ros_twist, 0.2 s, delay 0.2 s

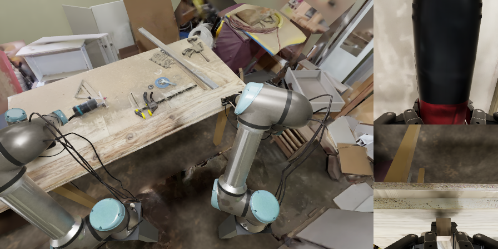R 682 -270 48, 65 35 -67, -46 89 0, 22. L 357 866 44, -19 37 -91, -91 -42 1, 62. Camera -143 -10 1034, 55 -1 -84, -4 -100 -2

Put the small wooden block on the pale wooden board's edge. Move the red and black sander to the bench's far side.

right_twist: {linear: {x: 0.000, y: 0.002, z: 0.002}, angular: {x: 0.00, y: 0.00, z: 0.00}}
right_gripper: {position: 0.000}
left_twist: {linear: {x: 0.000, y: 0.000, z: -0.002}, angular: {x: 0.00, y: 0.00, z: 0.00}}
left_gripper: {position: 0.022}
